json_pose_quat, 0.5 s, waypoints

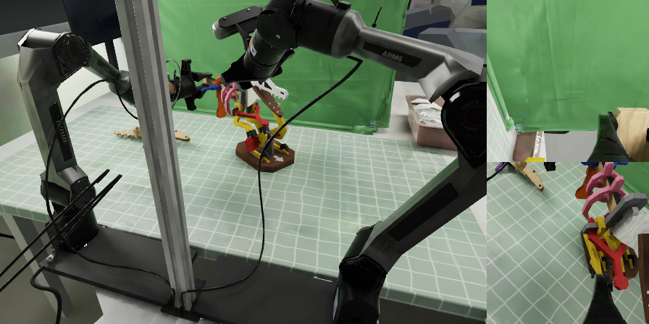R 212 -36 332, 66 39 -64, 67 -70 26, 42. L 460 169 239, 92 -39 0, 2 3 100, 24. Camera -390 -207 531, 81 25 -54, 29 -96 0
{"right": {"position": [0.212, -0.036, 0.332], "rotation": [0.040, -0.819, -0.388, -0.421], "gripper": 0.042}, "left": {"position": [0.460, 0.169, 0.239], "rotation": [0.595, 0.585, 0.400, 0.380], "gripper": 0.024}}

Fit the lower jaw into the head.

{"right": {"position": [0.211, -0.033, 0.326], "rotation": [0.034, -0.818, -0.395, -0.417], "gripper": 0.041}, "left": {"position": [0.469, 0.140, 0.289], "rotation": [0.587, 0.584, 0.408, 0.385], "gripper": 0.000}}
